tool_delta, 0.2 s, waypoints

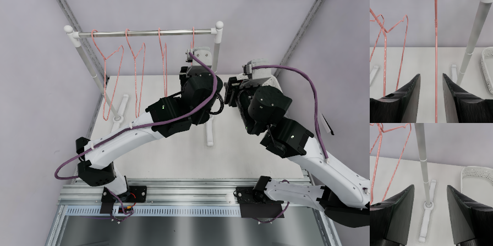R 149 413 396, -14 1 99, 99 -2 14, 46. L 17 405 416, -4 8 100, 100 2 4, 30. Camera 851, -2 86 51, 100 2 0

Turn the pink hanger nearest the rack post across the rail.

done
